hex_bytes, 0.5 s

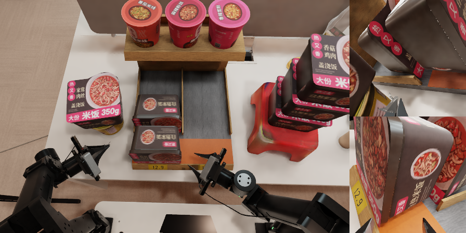R 65 773 162, -83 19 53, 50 -20 84, 44. L -239 750 205, 78 19 59, 38 62 -69, 0. Camera 873, 0 92 39, 100 0 0

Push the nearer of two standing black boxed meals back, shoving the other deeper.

86363F8105075B0A1D7EC6D06715858A96573E5FFF
